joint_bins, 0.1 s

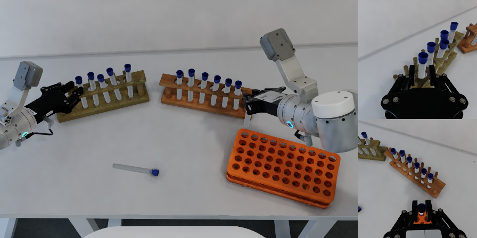R joints 70 53 -72 -108 99 37 -32, 541 -119 196, 68 35 -64, 45 -89 -1, 14. L joints -33 39 19 -64 -29 10 -39, 636 283 105, 79 -55 -29, -57 -82 0, 23. Camera 24 7 878, 56 3 -83, 1 -100 -3

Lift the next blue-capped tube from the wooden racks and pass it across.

124 127 125 130 122 123 131 0 125 125 130 132 130 127 128 71
